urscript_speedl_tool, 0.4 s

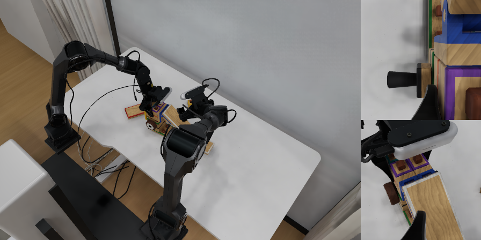R 31 916 775, -44 59 68, 84 0 54, 77. L -109 1054 872, 22 97 -13, -52 1 -85, 63. Camera 1182, 0 79 61, 100 0 0

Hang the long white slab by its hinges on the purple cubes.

speedl(in_tool([-0.001, 0.002, 0.000, -0.01, 0.00, 0.00]), a=5) # right
rq_move(58) # right
speedl(in_tool([-0.006, 0.005, 0.013, 0.00, 0.00, 0.01]), a=5) # left
rq_move(198) # left
